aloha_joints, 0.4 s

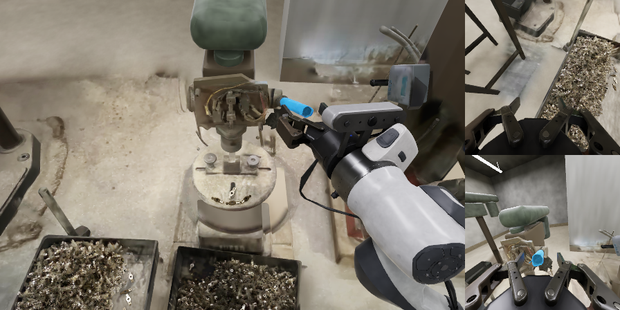R joints 23 -48 7 -120 -49 134 61, 411 -323 821, 98 -11 -17, -14 -98 -16, 77. L joints 6 -65 6 -163 1 125 7, 342 535 372, 45 -1 -89, 3 -100 2, 88. Camera 15 -9 1259, 60 -26 -76, -40 -92 0
[0.096, -1.127, 0.101, -2.848, 0.022, 2.176, 0.120, 1.00, 0.407, -0.846, 0.123, -2.102, -0.849, 2.345, 1.061, 0.88]

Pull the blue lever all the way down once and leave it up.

[0.096, -1.127, 0.101, -2.848, 0.022, 2.176, 0.120, 1.00, 0.407, -0.846, 0.123, -2.102, -0.850, 2.345, 1.061, 0.43]
